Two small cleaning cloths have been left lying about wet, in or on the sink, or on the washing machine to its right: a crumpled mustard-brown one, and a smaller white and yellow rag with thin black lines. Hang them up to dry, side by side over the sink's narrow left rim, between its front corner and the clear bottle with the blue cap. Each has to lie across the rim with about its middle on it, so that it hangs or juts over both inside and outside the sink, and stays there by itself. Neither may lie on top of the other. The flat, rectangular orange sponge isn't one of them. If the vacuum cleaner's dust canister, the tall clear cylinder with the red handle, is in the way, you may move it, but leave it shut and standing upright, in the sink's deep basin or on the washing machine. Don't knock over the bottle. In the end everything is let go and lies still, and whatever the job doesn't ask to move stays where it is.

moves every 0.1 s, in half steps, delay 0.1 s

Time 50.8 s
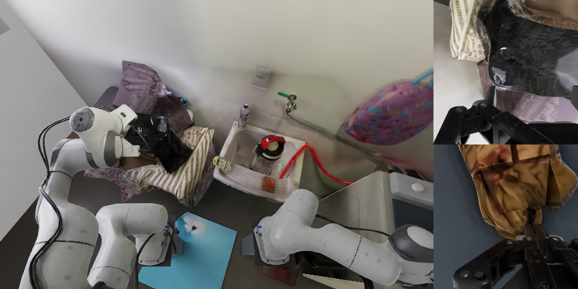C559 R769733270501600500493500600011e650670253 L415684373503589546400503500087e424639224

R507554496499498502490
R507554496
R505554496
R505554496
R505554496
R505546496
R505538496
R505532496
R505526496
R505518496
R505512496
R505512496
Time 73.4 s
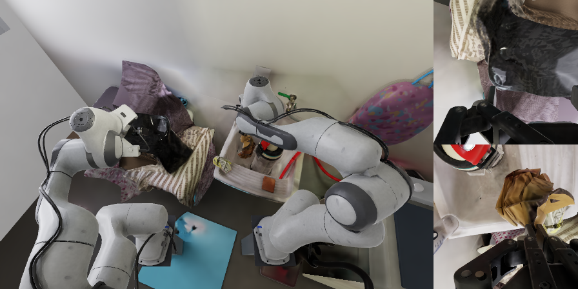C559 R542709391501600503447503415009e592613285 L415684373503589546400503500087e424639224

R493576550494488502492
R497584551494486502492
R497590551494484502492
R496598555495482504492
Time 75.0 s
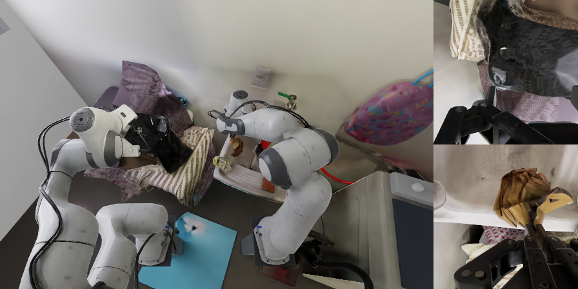C559 R532747410501600501469501405009e559620313 L415684373503589546400503500087e424639224

R522554504499510502492
R526550503499510502492
R526548503497510503492
R526546503497508505492
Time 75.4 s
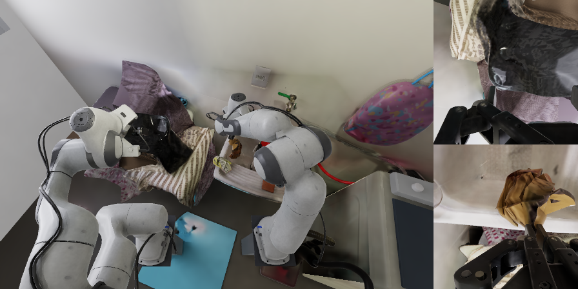C559 R531751411502600501469501405009e556622315 L415684373503589546400503500087e424639224

R526546503499508504492
R527542501499508502492
R529536498499510502492
R529532498497510503492
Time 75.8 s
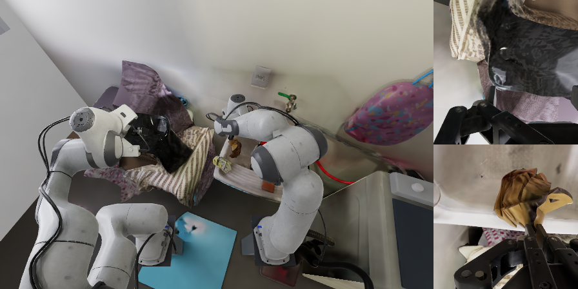C559 R530754412501600501469501405009e554623316 L415684373503589546400503500087e424639224

R529528498497510505492
R529526498499510504492
R530526496499510502492
R528524495499508502492
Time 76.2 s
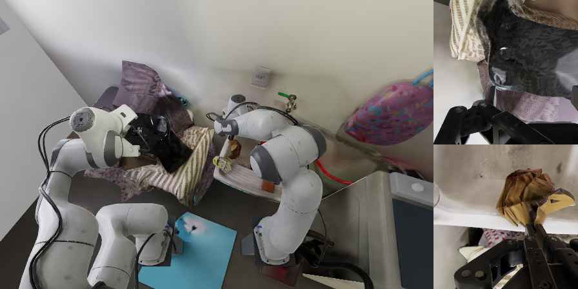C559 R531755412501600501468501405009e554623317 L415684373503589546400503500087e424639224

R519518493
R509510494
R500502494
R495496497
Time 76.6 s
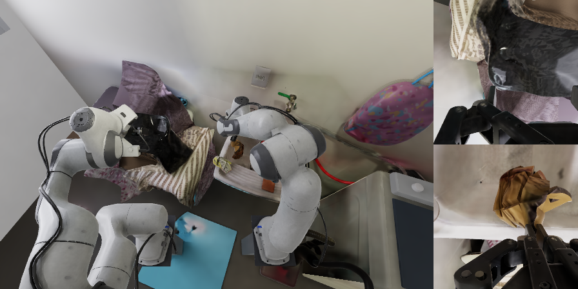C559 R534758412500600500465500406009e554624319 L415684373503589546400503500087e424639224

R495496497
R498494499
R499494498
R499494498
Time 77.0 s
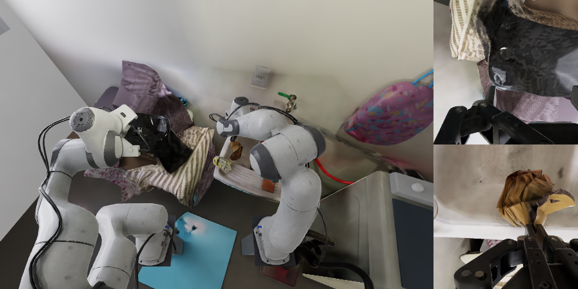C559 R534758412500600500465500406009e554624319 L415684373503589546400503500087e424639224

R499494498
R499494498
R499496498
R501498498
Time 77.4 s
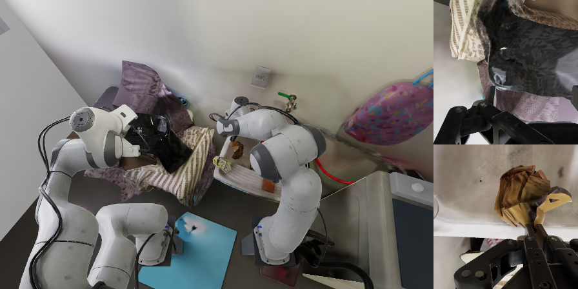C559 R534758412500600500465500406009e554624319 L415684373503589546400503500087e424639224

R501500496
R503500495
hold
hold
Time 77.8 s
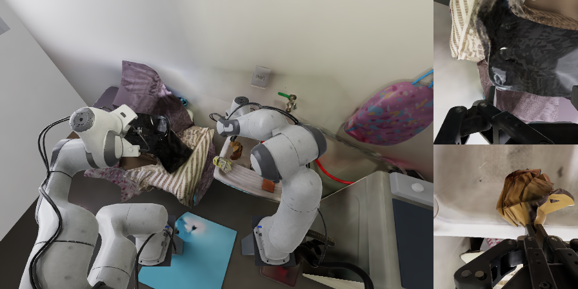C559 R534758412499600500465500406009e555624318 L415684373503589546400503500087e424639224

hold
hold
hold
hold
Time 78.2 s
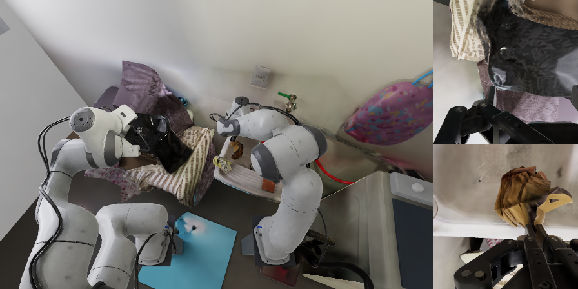C559 R534758411499600500465500406009e555623318 L415684373503589546400503500087e424639224

hold
hold
hold
hold
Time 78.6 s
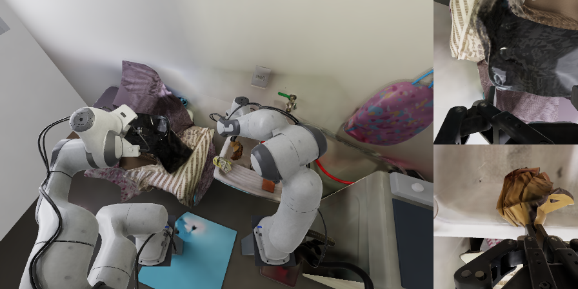C559 R534758411499600500465500406009e555623318 L415684373503589546400503500087e424639224

hold
hold
hold
hold
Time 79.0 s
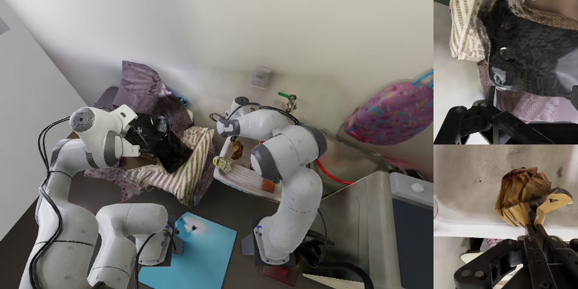C559 R534758411499600500465500406009e555623318 L415684373503589546400503500087e424639224

hold
hold
hold
hold
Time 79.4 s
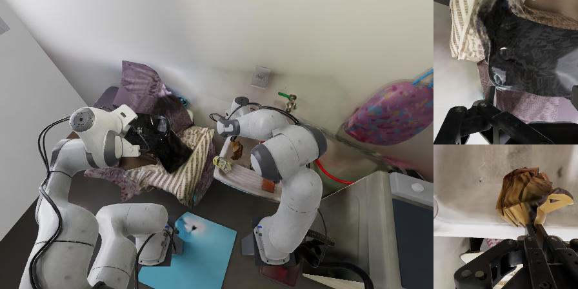C559 R534758411499600500465500406009e555623318 L415684373503589546400503500087e424639224

hold
hold
hold
hold
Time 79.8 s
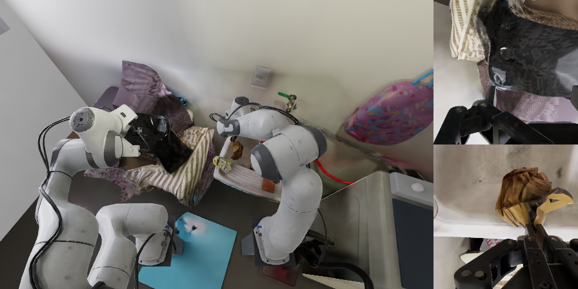C559 R534758411499600500465500406009e555623318 L415684373503589546400503500087e424639224

hold
hold
hold
hold
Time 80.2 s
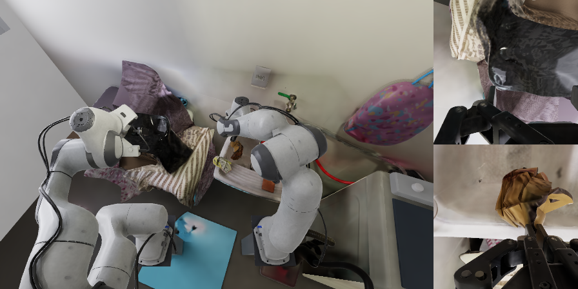C559 R534758411500600500465500406009e555623318 L415684373503589546400503500087e424639224

hold
hold
hold
hold
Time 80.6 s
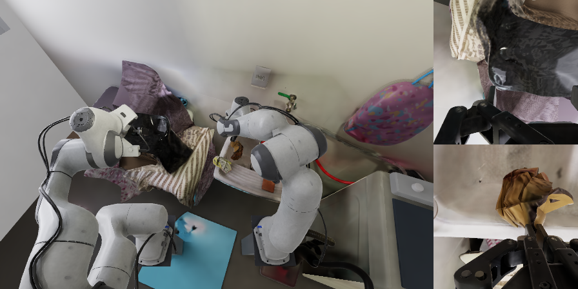C559 R534758411500600500465500406009e555623318 L415684373503589546400503500087e424639224

hold
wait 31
R472504512
R444510522
R438512525
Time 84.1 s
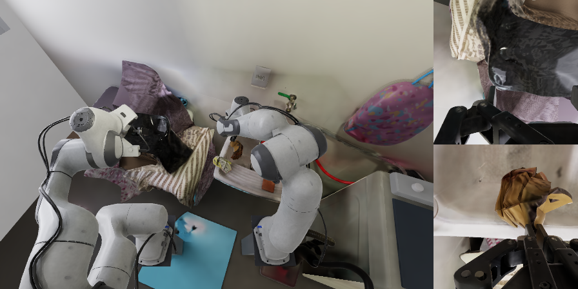C559 R533757412499600500465500406009e554624318 L415684373503589546400503500087e424639224

R427528530
R422540534
R421552536
R419560539
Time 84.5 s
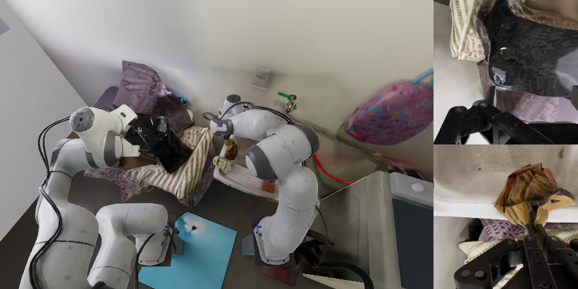C559 R523758415500600501466501406009e550626320 L415684373503589546400503500087e424639224

R423564538
R430564534
R441556528
R451552524
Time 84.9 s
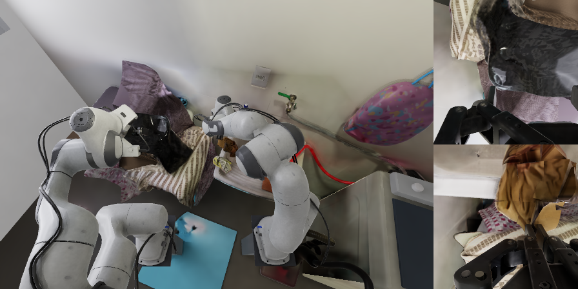C559 R514764418501600501466501406009e544632325 L415684373503589546400503500087e424639224

R460548521
R465544518
R471538514
R474536511
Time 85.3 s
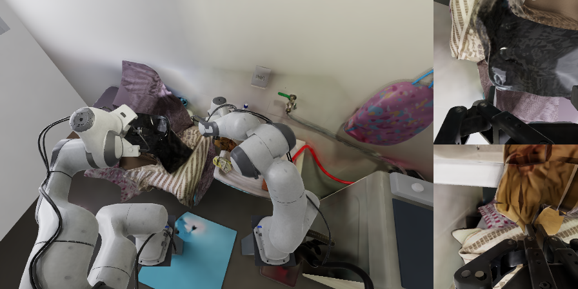C559 R510768420502600501466501406009e540636327 L415684373503589546400503500087e424639224

R475536509
R475538509
R477540508
R478540510
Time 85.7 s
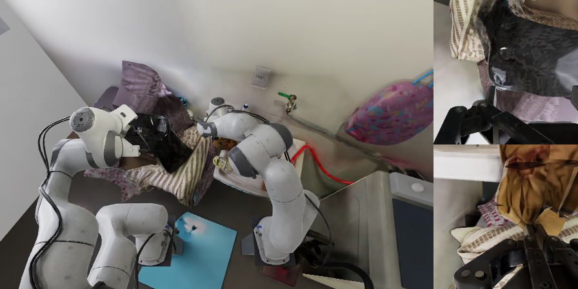C559 R508770421502600501466501406009e539638328 L415684373503589546400503500087e424639224

R482536509
R486532508
R489528507
R491526506
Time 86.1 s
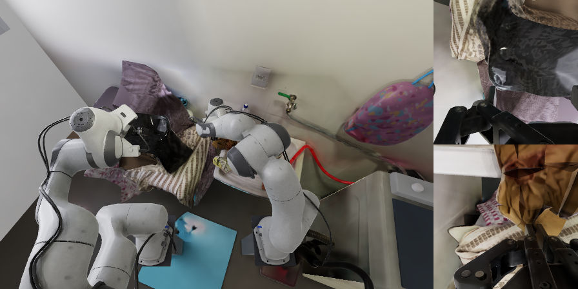C559 R506771421502600500466501406009e538640329 L415684373503589546400503500087e424639224

R491524506
R493522506
R495518505
R497512505
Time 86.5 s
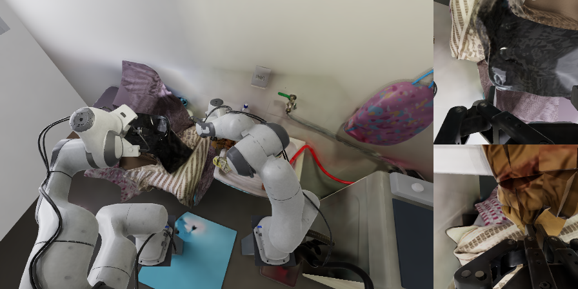C559 R505773422500600499464499407009e537641330 L415684373503589546400503500087e424639224

R501506504
hold
hold
hold
